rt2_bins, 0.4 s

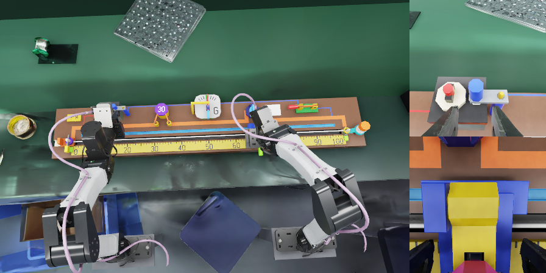R 357 -187 57, 29 -1 -96, 1 -100 1, 69. L 443 327 135, 88 -1 -48, -1 -100 0, 25. Camera 81 24 1084, 27 -1 -96, -5 -100 0

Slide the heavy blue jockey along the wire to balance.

0 124 126 148 129 129 128 56 128 128 128 128 128 128 184
